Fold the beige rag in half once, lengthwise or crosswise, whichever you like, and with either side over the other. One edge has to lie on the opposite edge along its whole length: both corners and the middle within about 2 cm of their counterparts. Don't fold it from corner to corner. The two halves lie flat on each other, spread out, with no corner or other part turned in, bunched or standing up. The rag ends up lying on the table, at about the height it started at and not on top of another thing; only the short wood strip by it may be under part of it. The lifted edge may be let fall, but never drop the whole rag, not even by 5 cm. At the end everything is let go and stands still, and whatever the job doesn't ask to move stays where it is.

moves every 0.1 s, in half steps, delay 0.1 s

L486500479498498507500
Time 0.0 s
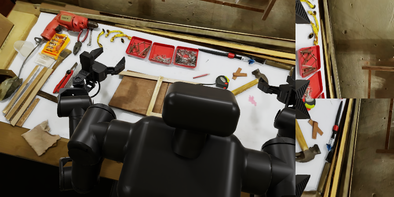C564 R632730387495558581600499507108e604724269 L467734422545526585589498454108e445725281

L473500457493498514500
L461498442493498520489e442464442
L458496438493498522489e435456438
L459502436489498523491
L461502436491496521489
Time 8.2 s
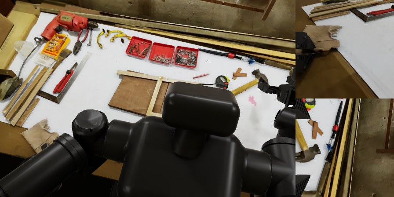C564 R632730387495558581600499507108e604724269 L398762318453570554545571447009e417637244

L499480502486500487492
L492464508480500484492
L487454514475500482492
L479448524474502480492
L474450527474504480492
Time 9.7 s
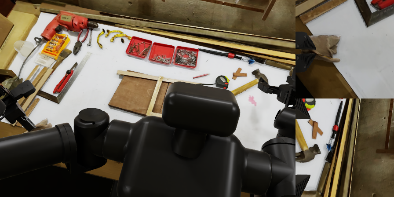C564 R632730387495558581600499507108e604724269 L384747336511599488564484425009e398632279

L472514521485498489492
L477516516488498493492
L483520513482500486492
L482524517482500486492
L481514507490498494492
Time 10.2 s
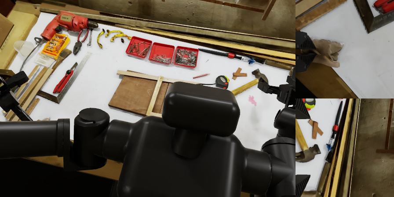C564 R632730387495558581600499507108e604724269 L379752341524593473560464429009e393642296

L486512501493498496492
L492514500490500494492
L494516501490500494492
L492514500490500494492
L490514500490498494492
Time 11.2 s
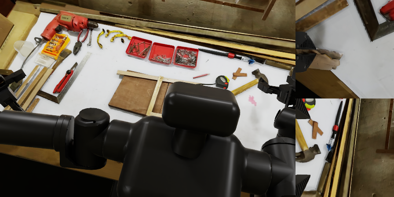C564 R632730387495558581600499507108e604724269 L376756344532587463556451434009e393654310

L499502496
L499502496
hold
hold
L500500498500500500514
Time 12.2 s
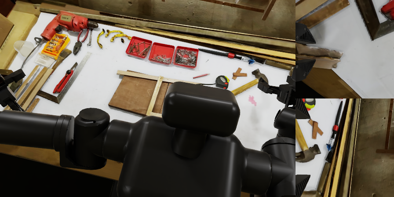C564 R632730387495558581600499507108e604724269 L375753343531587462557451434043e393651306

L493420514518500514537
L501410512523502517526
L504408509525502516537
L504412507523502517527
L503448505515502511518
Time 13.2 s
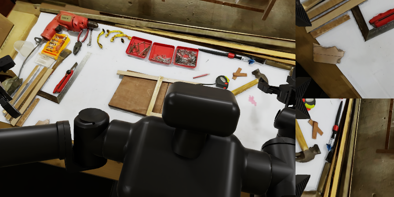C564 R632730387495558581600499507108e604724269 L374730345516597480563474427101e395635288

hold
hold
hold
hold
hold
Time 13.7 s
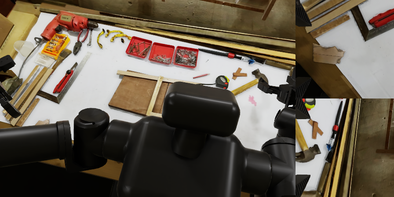C564 R632730387495558581600499507108e604724269 L374730345516597480563474427101e395635288

hold
hold
hold
hold
hold
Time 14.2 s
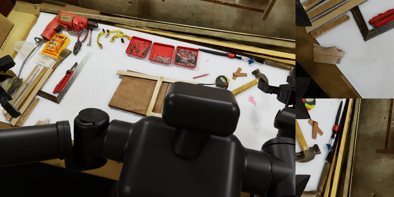C564 R632730387495558581600499507108e604724269 L374730345516597480563474427101e395635288

done
